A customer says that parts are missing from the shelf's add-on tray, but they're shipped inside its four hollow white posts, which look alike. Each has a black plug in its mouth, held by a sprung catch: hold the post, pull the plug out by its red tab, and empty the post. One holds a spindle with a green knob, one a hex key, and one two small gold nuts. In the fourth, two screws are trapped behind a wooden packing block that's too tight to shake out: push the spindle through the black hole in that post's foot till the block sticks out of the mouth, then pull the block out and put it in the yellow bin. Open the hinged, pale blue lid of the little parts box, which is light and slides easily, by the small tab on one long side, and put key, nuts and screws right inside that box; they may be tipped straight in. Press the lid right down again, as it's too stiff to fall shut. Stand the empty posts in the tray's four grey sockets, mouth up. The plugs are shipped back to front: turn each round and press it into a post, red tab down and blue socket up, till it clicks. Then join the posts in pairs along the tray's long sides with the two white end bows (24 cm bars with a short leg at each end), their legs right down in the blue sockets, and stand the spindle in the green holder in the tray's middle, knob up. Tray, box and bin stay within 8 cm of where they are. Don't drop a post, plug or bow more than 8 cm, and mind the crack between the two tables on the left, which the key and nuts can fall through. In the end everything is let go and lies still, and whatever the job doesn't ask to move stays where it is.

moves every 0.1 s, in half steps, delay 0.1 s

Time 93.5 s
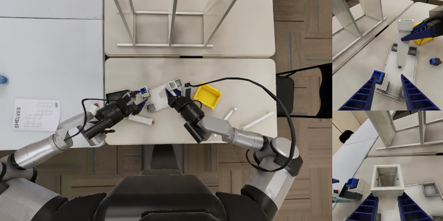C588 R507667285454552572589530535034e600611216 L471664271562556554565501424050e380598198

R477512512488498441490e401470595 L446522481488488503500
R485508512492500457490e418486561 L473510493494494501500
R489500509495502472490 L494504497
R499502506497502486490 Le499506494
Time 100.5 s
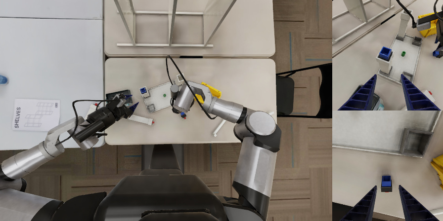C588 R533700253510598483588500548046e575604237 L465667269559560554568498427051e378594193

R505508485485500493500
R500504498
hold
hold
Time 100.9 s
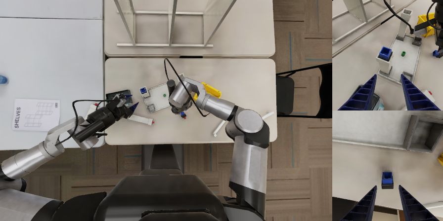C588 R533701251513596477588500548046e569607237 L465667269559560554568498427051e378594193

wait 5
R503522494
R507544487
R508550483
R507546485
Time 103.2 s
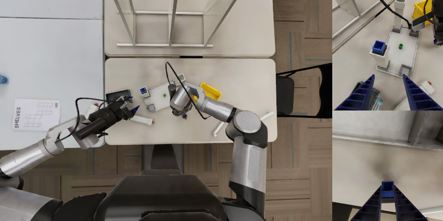C588 R534704249511597481588499547024e574607236 L464673263555573542555506417059e381593200

R464434544544500522490 L508556443488550556500
R456428557557502528490 L508558443486552556500
R450420557564502532490e571478469 L506556445486552556500
R446420558568502531490e561498466 L504558445488550556500
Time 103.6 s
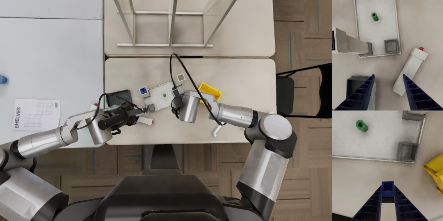C588 R528692260496599515590497544024e585600233 L465685251533592518521512403059e389596213

R445422552566502531490 L505554447487548554500
R447420552566502531490 L503552449487546552500
R451422553566502531490 L502538466492534537500
R455428549564502532490 L500526478495522525500
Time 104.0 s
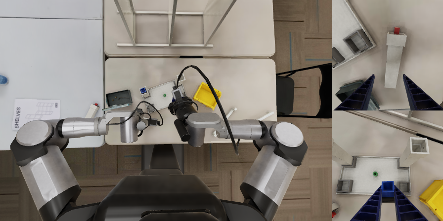C588 R517674275477574563592496539024e594603227 L466696240500600503483503401059e407605229

R459434546559504528490e502578458 L495512492499510512500
R460440544555504526490e490584457
R475458535538506520490 L498498504
R486478522523504512490
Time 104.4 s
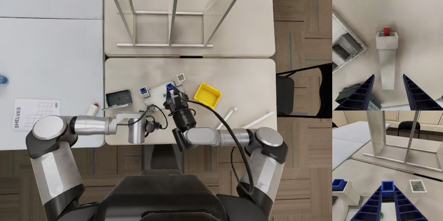C588 R509659286467534588594499535024e594617219 L466699238493600502476500403059e413607232

R491486513513502507490
hold
hold
hold
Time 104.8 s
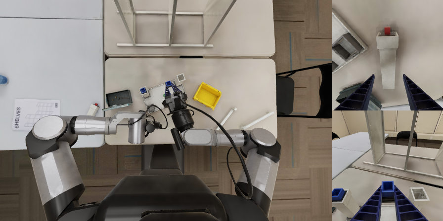C588 R507657288467525591594500534024e594619217 L466698238492600502476500403059e413607232

R520502514
R539506528
R563510542
R565510546
R565510546
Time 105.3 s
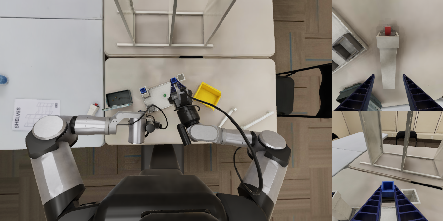C588 R517659295467525591594501534024e599616215 L466698238492600502476500403059e413607232

R556508540e528486477
R537506524e516496482
R522504514
R509506507
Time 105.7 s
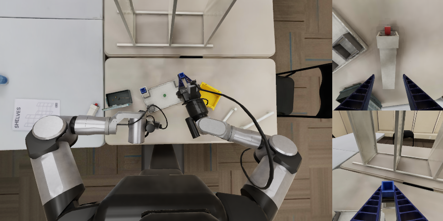C588 R525660300467525591594500534024e603613212 L466698238492600502476500403059e413607232

R509508505
R504518502
R500524500
R500524500
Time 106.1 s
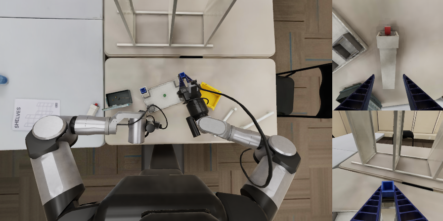C588 R526664301467525591594500534024e603614212 L466698238492600502476500403059e413607232

R500518500
R500516500
R500518500
R500518500
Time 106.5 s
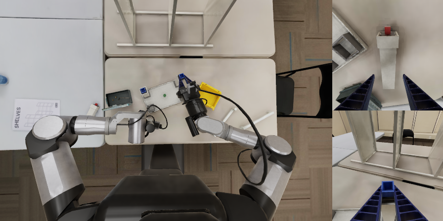C588 R526667301467525591594500534024e602616211 L466698238492600502476500403059e413607232

R500516500
R500520500
R500518500e497516488
R500510500e499512490
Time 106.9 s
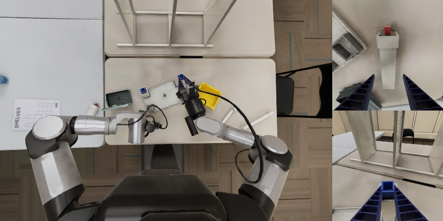C588 R525670301467525591594500534024e601618211 L466698238492600502476500403059e413607232

R504508498
R504508498
R504508498
R504508498
R504508498
R504508498
R504508498
R504508498
R502508498
R502508498
R504508498
R504508498
R504508498498500500517
R502508498498500500517
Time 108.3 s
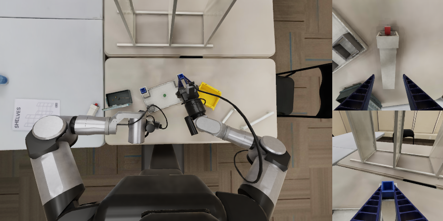C588 R525670302467524591594500534026e601620210 L466698238492600502476500403059e413607232

R504506498498500500513
R500496502
R498496502
R498496502
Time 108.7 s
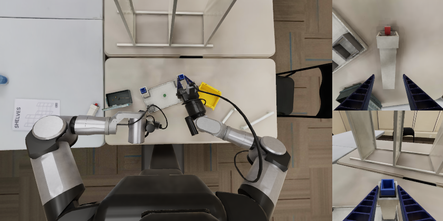C588 R526671301467526591594500534040e601620209 L466698238492600502476500403059e413607232

R498496502
R498496500
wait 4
L496518500
L494536501
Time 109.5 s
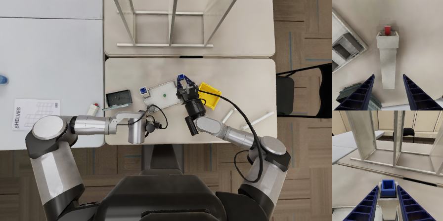C588 R526671301467525591594501534040e601620210 L466699238493600503476501403059e413608232

L494548499
L496548498
L496540498
L496534498
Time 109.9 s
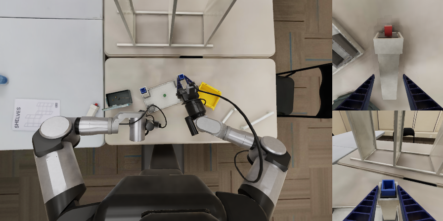C588 R526671301467525591594501534040e601620210 L464708239492600502476501403059e414611230

L500520498498500500460
L500508496498500500460
L502502498500500500460
L502502500500500500467
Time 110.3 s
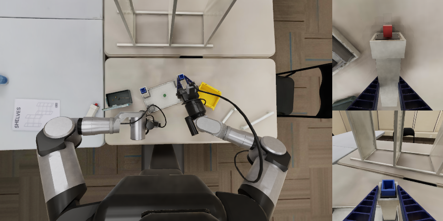C588 R526671301467525591594501534040e601620210 L464710238492600502476500403034e414613230

L502502500500500500467
L502502498500500500467
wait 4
L502476498
L502450500
L508412519506498497490
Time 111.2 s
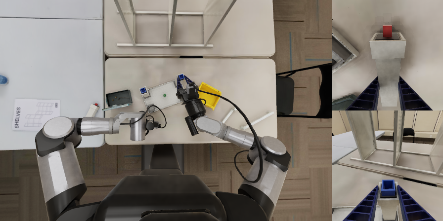C588 R526671301467525591594501534040e601620210 L464708237492600501477499403034e414611230

L513390529512494497490
L520380540516492496490
L522378542517492494490
L523380548521494494490
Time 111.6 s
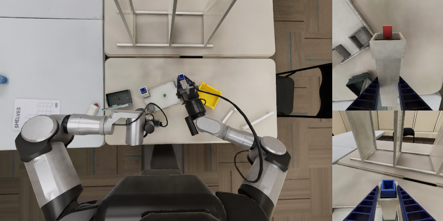C588 R526671301467525591594501534040e601620210 L466686243493599508482506402034e412600233

L523386550521496494490
L528400557525502489490
L531414565529508485490
L533434571530518483490
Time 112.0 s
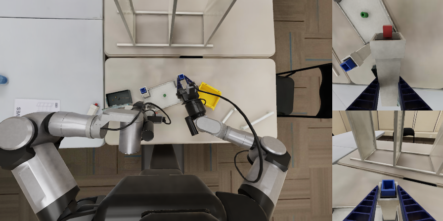C588 R526671301467525591594501534040e601620209 L471664254499597524484523404034e411590235

L536448579534524480490
R503480492 L541468584540532476490
R504462483 L543484588542538474490
R494458477492494505500 L541500588542542476490
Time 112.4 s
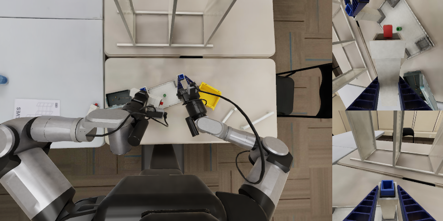C588 R527669300467526591594500534040e603617209 L481654272523585548471553420034e404588230

R483464470485490508500 L542508596545546473490
R463454454471480513490 L536514591542542474490
R445448437456472521490 L529516587538538476490
R439436432450468525495 L519512566528528483490
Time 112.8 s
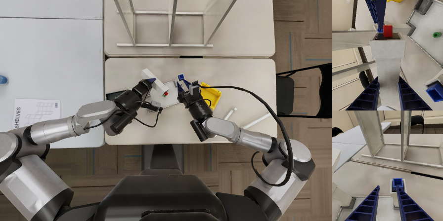C588 R520660290453542578588520543031e609601211 L493654293561554558463584460034e396596222

R436434426448466525500e514376515 L509510545519516490490
R454446448464474518500e501406512 L504502522510506495490
R468460463473482515500 L499500508
R489482487488492505500 L500496504
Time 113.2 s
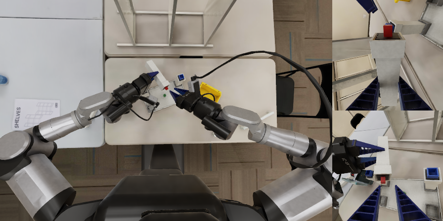C588 R510649277433553552574547548030e611582214 L494656299567547557464588469034e396602221

L500496502
L500496502
L500496502
hold
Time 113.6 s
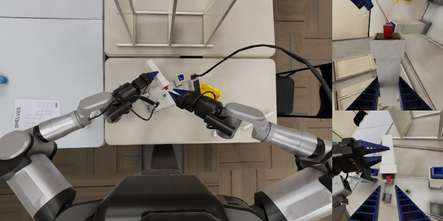C588 R510649277433554551574547549030e610579215 L494656299567547557464588469034e396602221

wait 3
R487512509
R474526517
R474528519
R478522518
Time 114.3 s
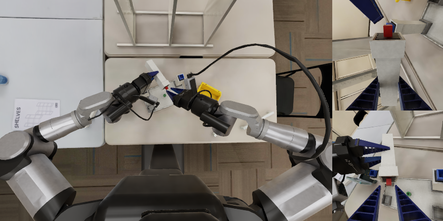C588 R506653280432554550574547549030e607582218 L494656299567547558464588469034e396602221

R487510513500500500470
R496504504500500500470
R500500502500500500484
R500500500500500500490
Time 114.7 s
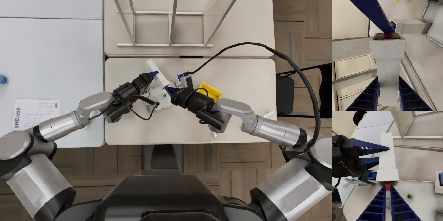C588 R504654281432554550574547549011e606584220 L494656299567547558464588469034e396602221

R500500500500500500490
R500500500500500500490
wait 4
R505498491
R512498481
R523498466
R532500455 L494502505
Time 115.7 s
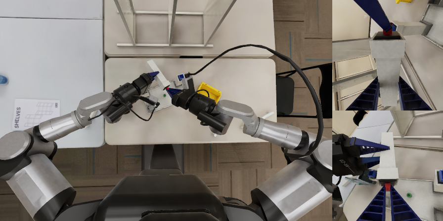C588 R506654279432554551574546549011e607584218 L495655299568547557465589470034e396602221

R526500461 L496502504
R517500470
R508500483 L498500504493494493490
R505502489 L497498508484488486490
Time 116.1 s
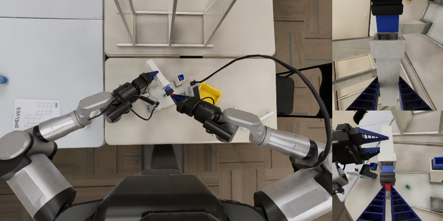C588 R511654272432554550574546549011e612583212 L494656299567547558467588467034e396602221

R502502496 L495498515475480474490
R500504498 L494496519470472467490
R496510502 L492498519471472469490
R493516507 L492498519471474471490
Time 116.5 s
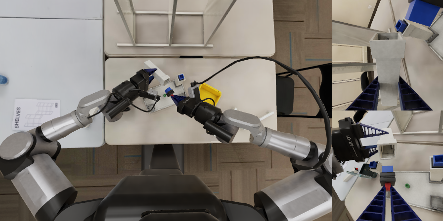C588 R511654271432554550574546549011e612584211 L493655302566545560490585448034e396605220

R494510505 L493496515480482478490
L497498510488488485490
L498500504493494493490
hold
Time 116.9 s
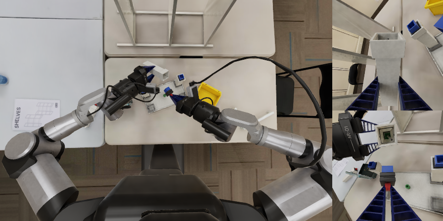C588 R510656272432554550574546549011e612585212 L492655304565544562509577436034e397608219

hold
hold
hold
R511518485506500495490 L508496477486494497490
R519536470509500491490 L517496450471490493490
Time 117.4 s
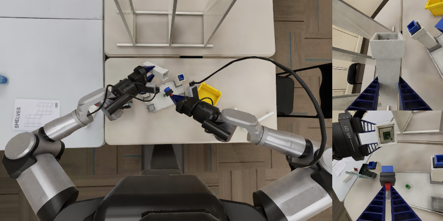C588 R511657272433553552574544551011e613588210 L491656303563547561511573432034e397607220

R530564445509498487490 L535486412454486485490
R539578434512496485490 L539488389438478482490
R544590423512498483490 L544486383436476482490
R546592421514498482490 L540488385438476482490
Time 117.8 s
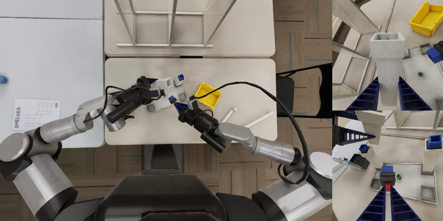C588 R519672260439555556577529556011e616597200 L498655282561563548532535412034e397605221

R546592419514498482490 L529498394442470482490
R548594421512500481490 L520508405444462482490e514536497
R546592423512500483490 L509526413448456483490e512550485
R547590427512498483490e491550392 L498536422452450485490
